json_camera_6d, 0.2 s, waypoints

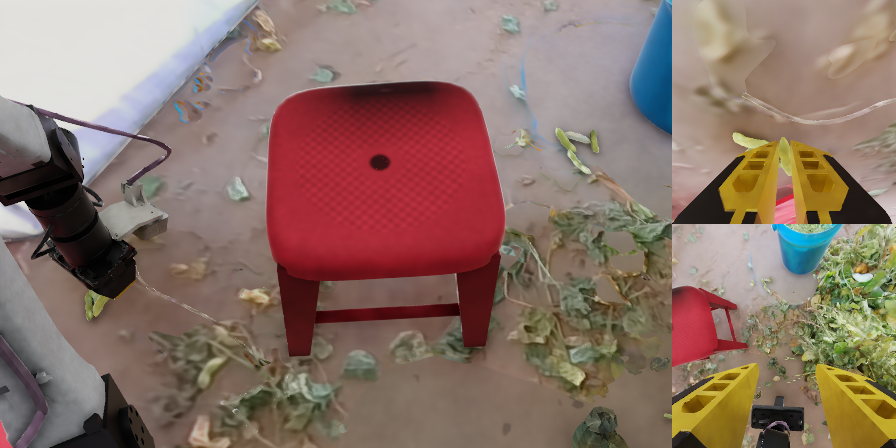R 368 -46 339, 15 9 98, 97 18 -17, 57. L -293 79 759, 4 61 79, 80 45 -39, 11. Camera 687, -6 -54 -84
{"right": {"position": [0.368, -0.046, 0.339], "rotation": [0.189, -0.980, 0.061, 0.970, 0.177, -0.169], "gripper": 0.057}, "left": {"position": [-0.293, 0.079, 0.759], "rotation": [0.594, -0.654, 0.468, 0.803, 0.451, -0.389], "gripper": 0.011}}

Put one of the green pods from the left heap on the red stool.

{"right": {"position": [0.367, -0.058, 0.382], "rotation": [0.114, -0.990, 0.081, 0.986, 0.102, -0.134], "gripper": 0.040}, "left": {"position": [-0.295, 0.041, 0.719], "rotation": [0.593, -0.666, 0.453, 0.804, 0.456, -0.381], "gripper": 0.008}}
